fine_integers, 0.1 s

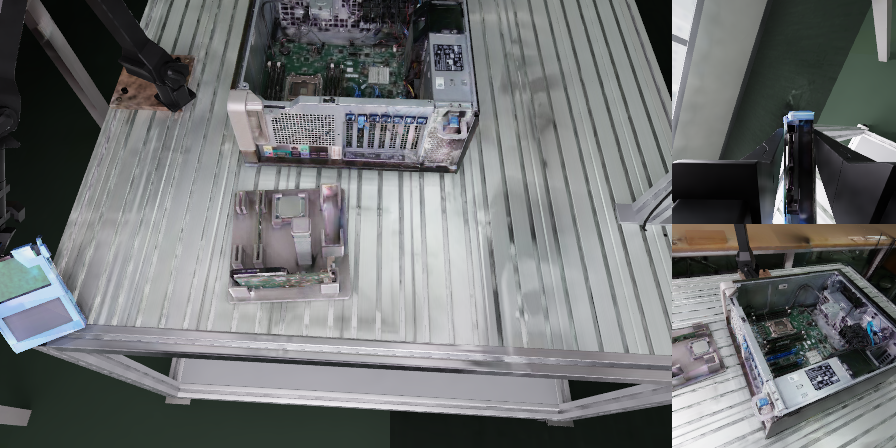R 153 -447 114, 34 -66 -67, -69 31 -65, 20. Camera 710 -277 749, -31 34 -89, 74 67 0
15317,-44719,11363,13424,-25358,12715,2023

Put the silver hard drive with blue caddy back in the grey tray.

16148,-44896,12574,13679,-25157,11717,0
